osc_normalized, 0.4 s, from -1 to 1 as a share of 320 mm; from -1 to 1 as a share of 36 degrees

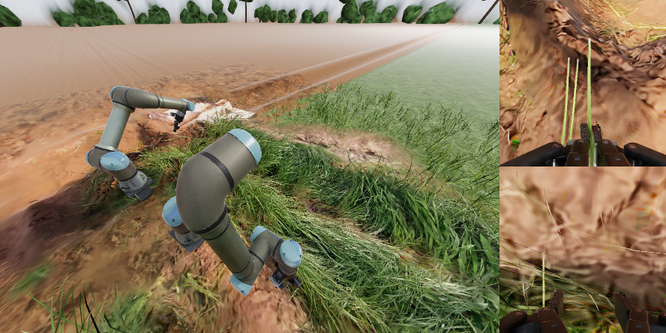R 107 -779 95, -3 -11 -99, 26 96 -12, 55. L 580 646 173, -53 26 -81, 42 91 2, 5. Camera -82 -706 969, 58 39 -71, 55 -83 0

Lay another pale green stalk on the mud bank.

[0.000, 0.000, 0.000, 0.000, 0.000, 0.000, -0.26, -0.013, 0.010, 0.000, 0.000, 0.012, -0.008, 1.00]
